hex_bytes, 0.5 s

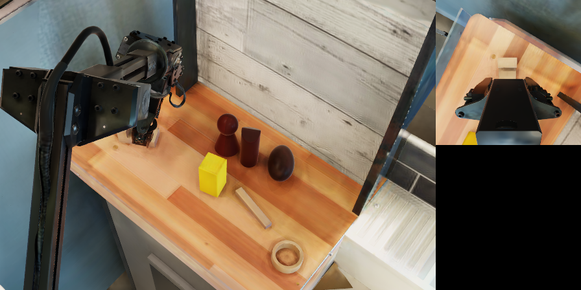R -107 639 496, -26 96 6, 20 -1 98, 49. Camera 672, 0 81 58, 100 0 0

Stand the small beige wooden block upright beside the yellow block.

7B980088580280081EE53
